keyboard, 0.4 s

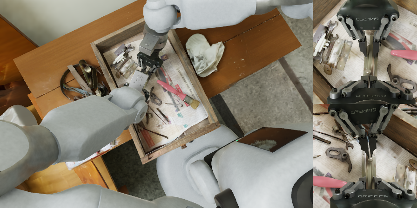R -41 881 255, -20 91 -37, -90 -1 44, 15. L -64 869 212, 4 92 39, 91 13 -40, 4. Camera 906, 0 99 17, 100 0 0

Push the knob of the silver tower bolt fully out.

R> x15 L> a6 r26 s10
